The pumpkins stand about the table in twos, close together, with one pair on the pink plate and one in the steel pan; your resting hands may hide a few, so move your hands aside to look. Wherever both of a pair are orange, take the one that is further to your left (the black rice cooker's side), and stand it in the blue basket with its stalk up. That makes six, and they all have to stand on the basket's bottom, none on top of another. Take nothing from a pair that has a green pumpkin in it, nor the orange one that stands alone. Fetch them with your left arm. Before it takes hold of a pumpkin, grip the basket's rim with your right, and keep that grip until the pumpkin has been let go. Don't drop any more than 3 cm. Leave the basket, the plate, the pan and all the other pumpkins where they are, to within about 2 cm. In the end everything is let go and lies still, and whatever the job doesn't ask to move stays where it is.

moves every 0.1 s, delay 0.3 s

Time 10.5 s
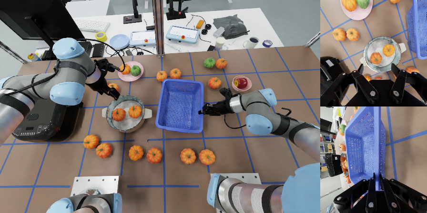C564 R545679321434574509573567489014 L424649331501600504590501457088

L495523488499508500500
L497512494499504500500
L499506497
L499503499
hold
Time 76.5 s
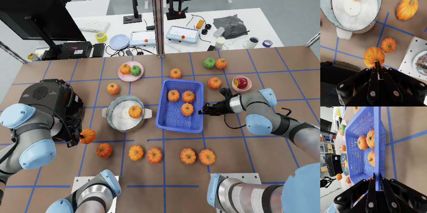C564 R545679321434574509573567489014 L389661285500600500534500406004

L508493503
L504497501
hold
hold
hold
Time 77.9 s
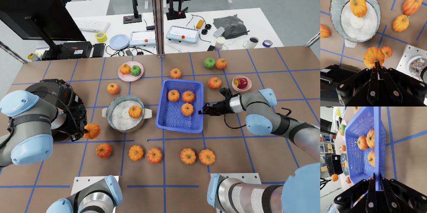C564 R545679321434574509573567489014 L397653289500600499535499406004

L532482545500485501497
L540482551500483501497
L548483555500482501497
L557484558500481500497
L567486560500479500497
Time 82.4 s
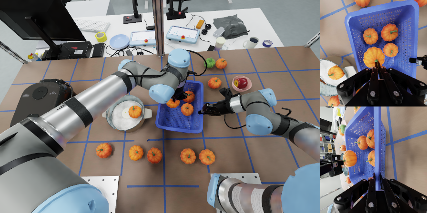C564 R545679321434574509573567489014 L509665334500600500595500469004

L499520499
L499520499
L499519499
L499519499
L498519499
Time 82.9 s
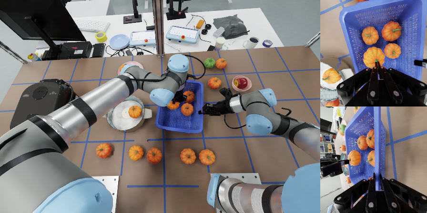C564 R545679321434574509573567489014 L509671334500600500595500469004

L498518499
L498516499
L499514500
L499513500
L499512500
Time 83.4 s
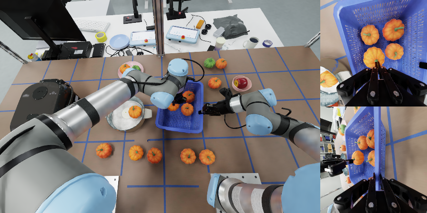C564 R545679321434574509573567489014 L509676334500600500595500469004

L499511499
L498510499
L498510499
L498509499
L498509500
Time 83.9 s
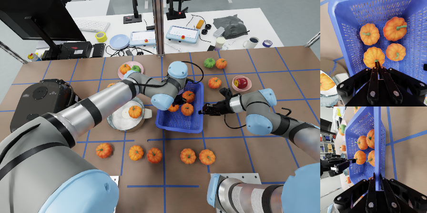C564 R545679321434574509573567489014 L509679334500600500595500469004

L499508500
L499507500
L499507499
L498506499
L498506499
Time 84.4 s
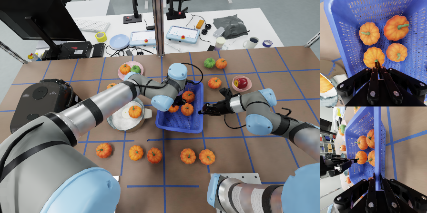C564 R545679321434574509573567489014 L509681334500600500595500469004

L498506499
L499506499
L499506500
L499506500
L499506500
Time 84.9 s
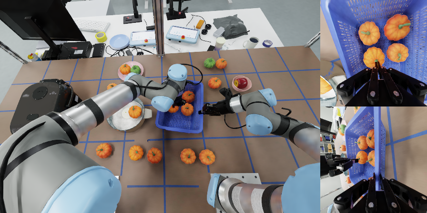C564 R545679321434574509573567489014 L509683334500600500595500469004

L498506499
L498506499
L498505499
L498504499
L498503499
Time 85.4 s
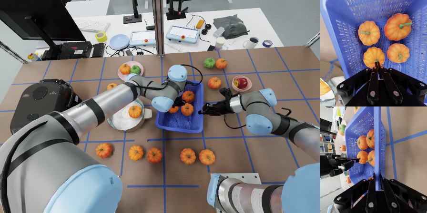C564 R545679321434574509573567489014 L509684334500600500595500469004

L499502500
L499502500
hold
hold
hold
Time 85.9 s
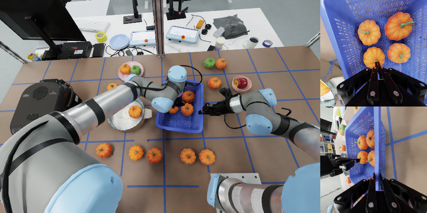C564 R545679321434574509573567489014 L509685334500600500595500469004

hold
hold
L500499500500500500526
L500499500500500500526
L500499500500500500526
L500499500500500500526
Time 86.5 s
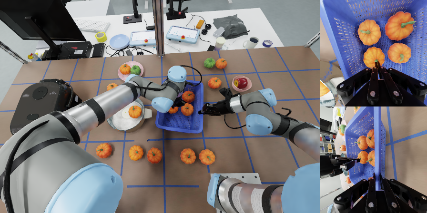C564 R545679321434574509573567489014 L508685334500600500595500469004

L499481499500500500513
L499464498
L493449491
L488441484
L480441474
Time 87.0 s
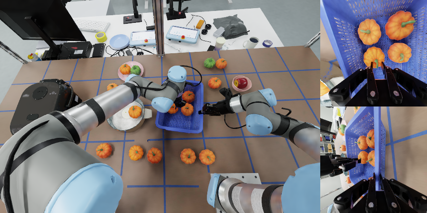C564 R545679321434574509573567489014 L508684334500600500595500469030

L475444467
L478460471
L484473479
L491485487
L495493493
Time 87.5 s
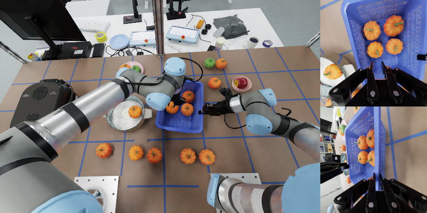C564 R545679321434574509573567489014 L503667328500600500595500469030

L498496497
L499498498
hold
hold
hold
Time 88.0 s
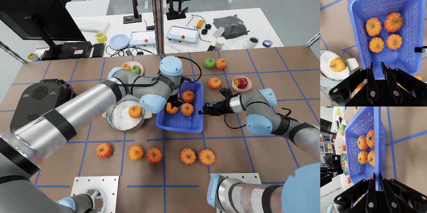C564 R545679321434574509573567489014 L501663325500600500595500469030

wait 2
L498500499500499500500
L493499494500495500500
L485497486500489500500
L476495476500482500500
L466493465500474500500
L458493454500467500500
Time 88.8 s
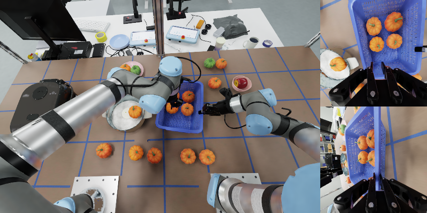C564 R545679321434574509573567489014 L500663323500600500596500471030

L450495444500461500500
L445498436500457500500
L442502429500453500500
L441507424500451500500
L441512421500450500500
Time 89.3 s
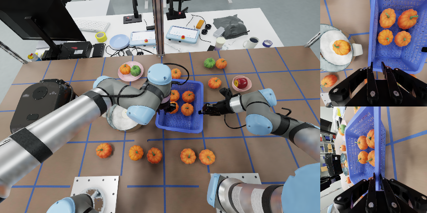C564 R545679321434574509573567489014 L488661311500600500600500502030

L443517420500450500500
L447521422500452500500
L452524426500455500500
L458525432500459500500
L464525441501464500500
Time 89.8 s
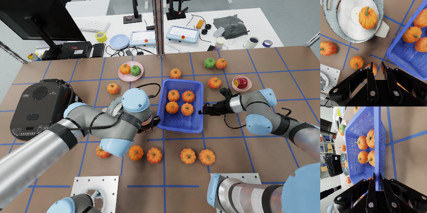C564 R545679321434574509573567489014 L471664288500600500586500551030

L471522451501470500500
L479517465500478500500
L487511477500486500500
L493507487500492500500
L496503494500496500500
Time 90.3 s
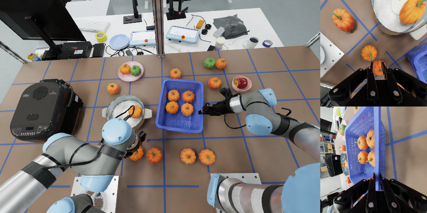C564 R545679321434574509573567489014 L459671269500600500560500580030

L498502497
hold
hold
hold
hold
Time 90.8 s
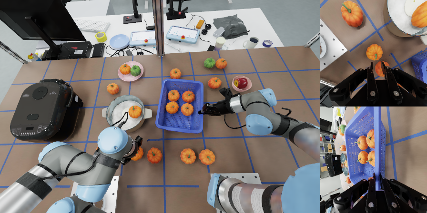C564 R545679321434574509573567489014 L458672266500600500555500584030

hold
L499505501500503500500
L498510502500505500500
L498511502500505500500
L497514502500506500500
L497515501500507500500
L497515501500507500500
L498515501500507500500
L498514500500507500500
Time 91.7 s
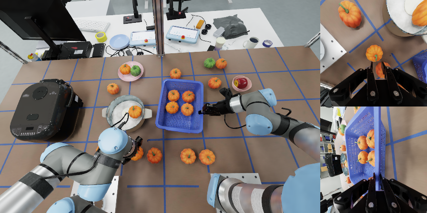C564 R545679321434574509573567489014 L457675266500600500558500582030

L499513500500507500500
L499512500500506500500
L499512500500505500500
L500511500499504500500
L500510500499503500500
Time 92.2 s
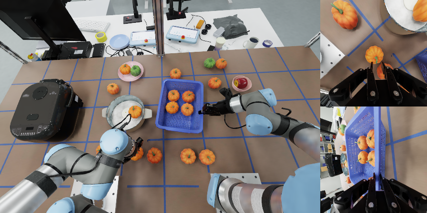C564 R545679321434574509573567489014 L456679267500600501564499577030

L500509500
L500508500
L500507500500502500500
L500506500
L500506500
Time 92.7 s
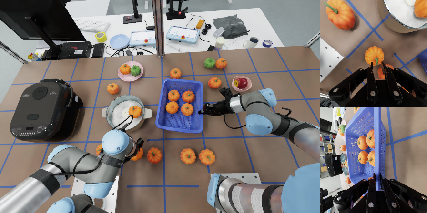C564 R545679321434574509573567489014 L456682267500600500567500575030

L500506500
L500505500
L500505499
L500505499
L500505499
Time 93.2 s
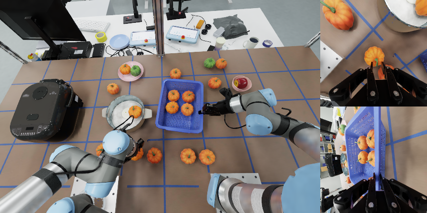C564 R545679321434574509573567489014 L456684267500600500568500574030

L500505500
L500505500
L500505500
L500504500
L500504500
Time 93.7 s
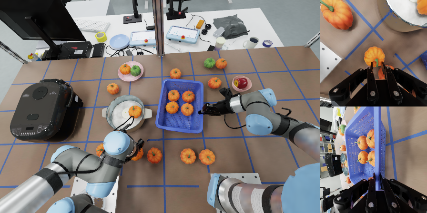C564 R545679321434574509573567489014 L456685267500600500568499574030

L500504500
L500503500
L500502500
hold
hold
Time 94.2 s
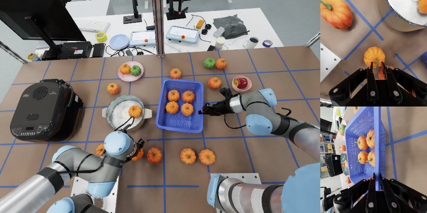C564 R545679321434574509573567489014 L456686267500600500568499574030

hold
L500501499500500500471
L500500499500500500471
L500500499500500500471
hold
L500499500500500500484
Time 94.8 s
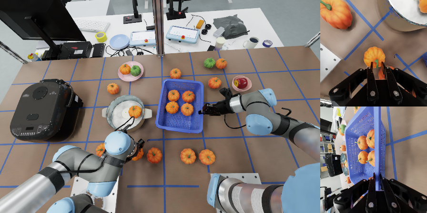C564 R545679321434574509573567489014 L456687267500600500568500574030

L500499500500500500495
L500480500
L500461500
L505443504
L509432506
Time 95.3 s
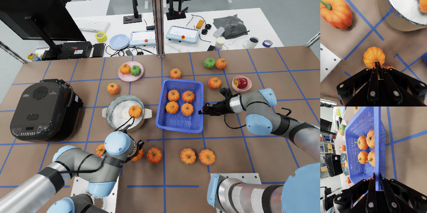C564 R545679321434574509573567489014 L456686266500600500568500574004

L519430512
L528431516
L538436521
L545441525
L537457520
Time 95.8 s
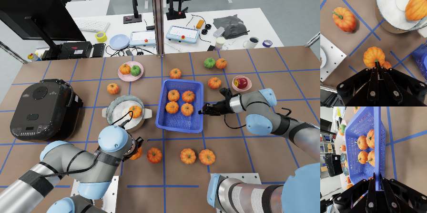C564 R545679321434574509573567489014 L459669268500600500568500574004

L527472515
L516484509
L508492505
L504496503
L502498502
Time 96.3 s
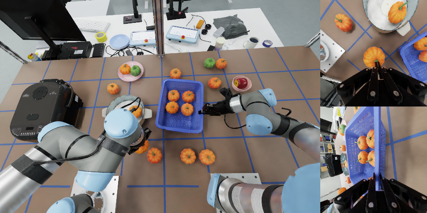C564 R545679321434574509573567489014 L469655274500600500568500574004

hold
hold
hold
hold
hold
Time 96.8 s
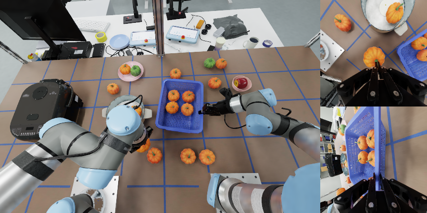C564 R545679321434574509573567489014 L470654275500600500568500574004

L503499503500502500497
L514495513500507500497
L531489527500514500497
L552484543500523500497
L573483556500531500497
L592485565500537500497
L608491568500542500497
L587496552500533500497
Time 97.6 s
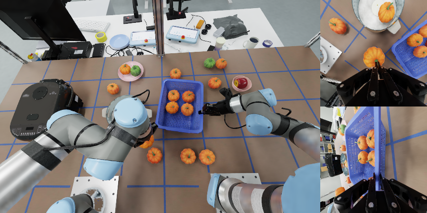C564 R545679321434574509573567489014 L479651282500600500577500564004

L593504548500534500497
L594511542500533500497
L596516538500533500497
L590519532500531500497
L572517523500524500497
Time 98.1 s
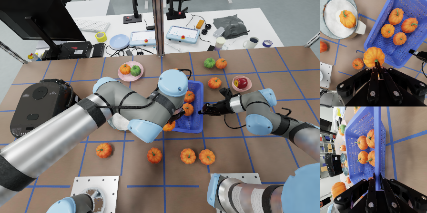C564 R545679321434574509573567489014 L507649300500600500595500531004

L549513514500516500497
L529508508500510500497
L515505504500505500497
L507502502
L503501500
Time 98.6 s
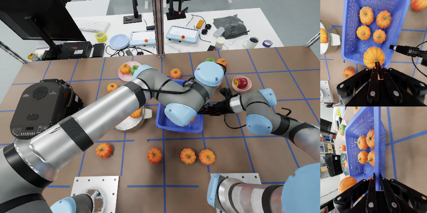C564 R545679321434574509573567489014 L529654308500600500600500506004

hold
hold
hold
hold
hold
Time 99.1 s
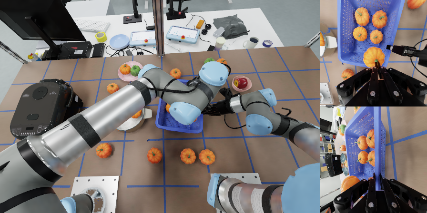C564 R545679321434574509573567489014 L531654308500600500600500503004

L500506500
L500512500
L500518500
L499522500
L499519500
L499520500
L499521500
L500523500
L500524500
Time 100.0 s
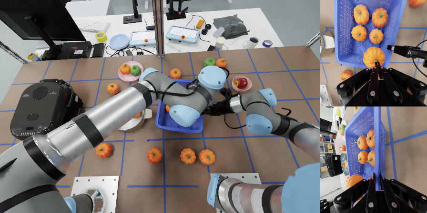C564 R545679321434574509573567489014 L531659308500600500600500503004

L500520500
L499520500
L499521500
L499522500
L499524501
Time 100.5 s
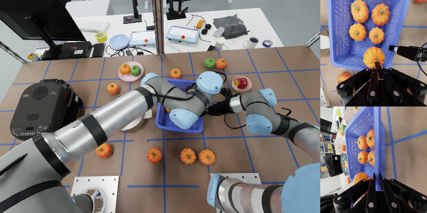C564 R545679321434574509573567489014 L531665308500600500600500503004

L499520501
L499519501
L499518501
L499518500
L499517500
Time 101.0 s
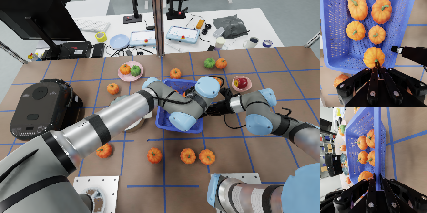C564 R545679321434574509573567489014 L531672308500600500600500503004

L499517500
L499515500
L499513501
L499512501
L499511501
